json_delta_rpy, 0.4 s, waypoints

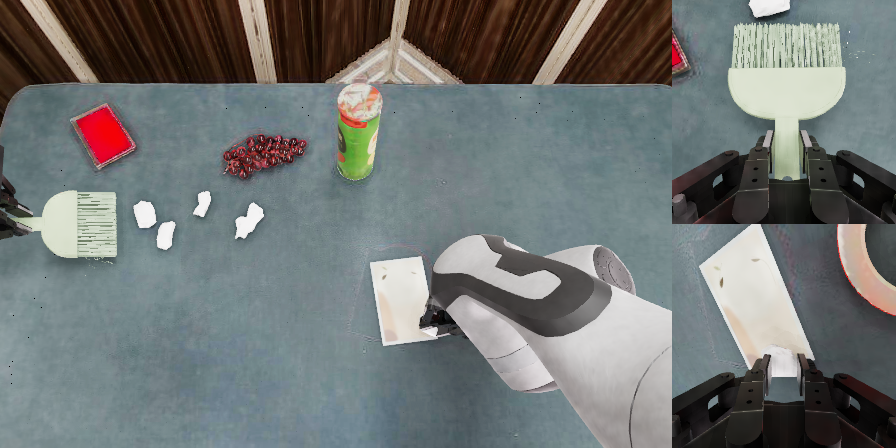R 357 -129 51, -4 41 -91, -21 -90 -39, 22. L 457 561 106, 4 -14 -99, -96 -27 0, 21. Camera 204 20 859, 36 3 -93, 9 -100 0

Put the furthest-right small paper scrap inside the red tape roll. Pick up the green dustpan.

{"right": {"position": {"x": 42.4, "y": -35.2, "z": 42.1}, "rotation": {"roll": -10.2, "pitch": -1.0, "yaw": -0.8}, "grip": 0.00}, "left": {"position": {"x": -0.8, "y": -0.6, "z": -0.3}, "rotation": {"roll": -0.1, "pitch": 0.1, "yaw": 0.0}, "grip": 0.00}}
